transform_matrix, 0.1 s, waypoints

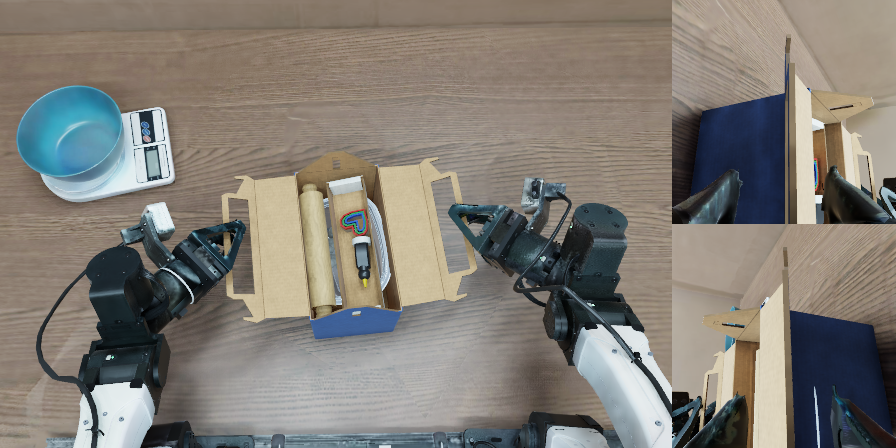R 309 -148 171, 63 71 -30, 3 -41 -91, 36. L 291 167 172, 75 -57 -35, 5 -47 88, 37. Camera 26 22 900, 36 0 -93, -2 -100 -1
right matrix: 0.773 0.028 0.634 0.309 -0.569 -0.412 0.711 -0.148 0.282 -0.911 -0.303 0.171; gripper: 0.036
left matrix: 0.661 0.055 0.748 0.291 0.679 -0.466 -0.566 0.167 0.318 0.883 -0.346 0.172; gripper: 0.037

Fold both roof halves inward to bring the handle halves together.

right matrix: 0.771 0.025 0.636 0.306 -0.572 -0.409 0.711 -0.146 0.278 -0.912 -0.301 0.167
left matrix: 0.659 0.062 0.750 0.290 0.687 -0.456 -0.566 0.167 0.307 0.888 -0.343 0.171; gripper: 0.036
